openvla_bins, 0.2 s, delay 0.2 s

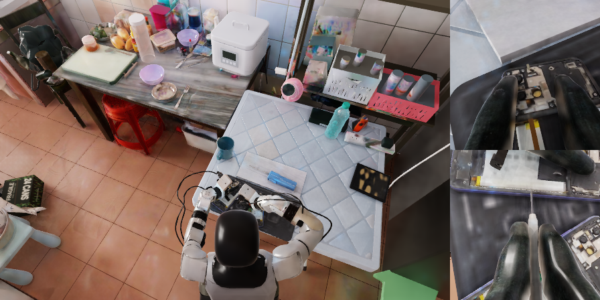R 82 228 1171, -49 12 86, 59 -69 43, 7. L 45 156 1241, 75 -23 62, 59 67 -45, 27. Camera 1158, -2 -55 -83

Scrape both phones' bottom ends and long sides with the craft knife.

133 123 131 128 128 128 0 128 128 128 128 128 128 81
